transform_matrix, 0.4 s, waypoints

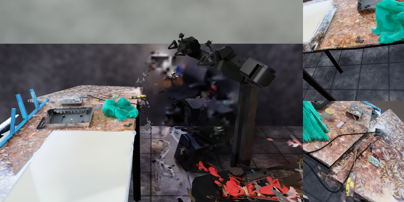R 535 -217 331, 94 1 -35, 12 -95 29, 99. L 531 212 331, 93 -2 -36, -14 -94 -31, 99. Base. Camera 1366 1709 709, -31 -89 -34, -94 33 0
right matrix: 0.330 0.120 0.936 0.535 0.311 -0.950 0.012 -0.217 0.891 0.287 -0.351 0.331; gripper: 0.099
left matrix: 0.331 -0.143 0.933 0.531 -0.341 -0.940 -0.023 0.212 0.880 -0.311 -0.360 0.331; gripper: 0.099
base: 0.000 0.000 0.000

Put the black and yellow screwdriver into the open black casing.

right matrix: 0.328 0.120 0.937 0.535 0.311 -0.950 0.013 -0.217 0.892 0.287 -0.349 0.331
left matrix: 0.330 -0.145 0.933 0.531 -0.342 -0.939 -0.025 0.212 0.880 -0.311 -0.360 0.331
base: 0.020 0.001 0.001
